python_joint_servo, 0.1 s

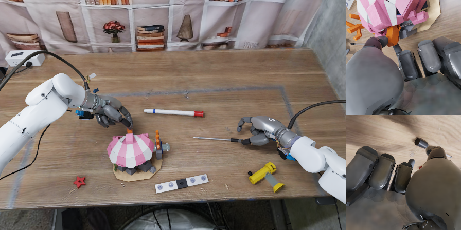R joints -70 -62 -9 -96 -11 11 9, 498 -294 41, 10 47 -88, -98 17 -1, 33, tips -49 -142 233, -47 -185 234, -14 -138 140, 5 -143 133, 21 -150 124. L joints 10 47 52 -91 -6 34 -52, 522 101 106, -61 -51 -60, 64 12 -76, 12, tips -61 157 217, -61 177 217, -32 150 130, -10 154 129, 2 168 110. Camera 34 -9 875, 57 -4 -82, -7 -100 0
right.servo_j([-1.227, -1.083, -0.148, -1.681, -0.200, 0.196, 0.163])
right.gripper.move(0.033)
right.move_thumb(-0.049, -0.142, 0.233)
right.move_index(-0.047, -0.185, 0.234)
right.move_middle(-0.014, -0.138, 0.140)
right.move_ring(0.005, -0.143, 0.133)
right.move_little(0.021, -0.150, 0.124)
left.servo_j([0.183, 0.819, 0.916, -1.584, -0.107, 0.599, -0.902])
left.gripper.move(0.012)
left.move_thumb(-0.061, 0.157, 0.217)
left.move_index(-0.061, 0.177, 0.217)
left.move_middle(-0.032, 0.150, 0.130)
left.move_ring(-0.010, 0.154, 0.129)
left.move_little(0.002, 0.168, 0.110)

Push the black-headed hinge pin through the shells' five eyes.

right.servo_j([-1.205, -1.057, -0.186, -1.661, -0.229, 0.198, 0.150])
right.gripper.move(0.036)
left.gripper.move(0.005)
